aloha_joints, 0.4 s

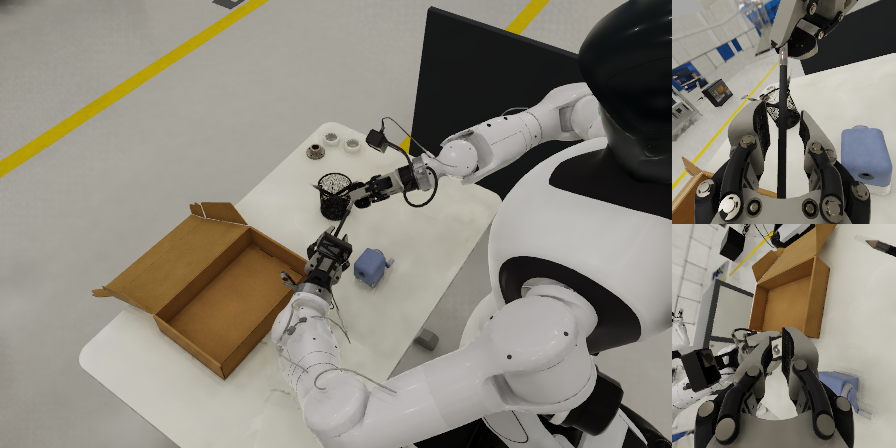R joints -47 -38 22 -121 31 30 -10, 462 -47 228, 73 60 -34, 14 -61 -78, 10. L joints 35 -49 6 -74 58 -10 51, 458 29 175, 25 -96 11, -88 -27 -40, 31. Camera 47 666 1126, 35 -54 -77, -84 -54 0
[0.610, -0.858, 0.097, -1.284, 1.009, -0.173, 0.889, 0.25, -0.822, -0.656, 0.385, -2.116, 0.535, 0.531, -0.180, 0.08]

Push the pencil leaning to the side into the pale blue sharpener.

[0.607, -0.878, 0.093, -1.281, 1.002, -0.169, 0.870, 0.00, -0.822, -0.656, 0.385, -2.116, 0.535, 0.531, -0.180, 0.00]
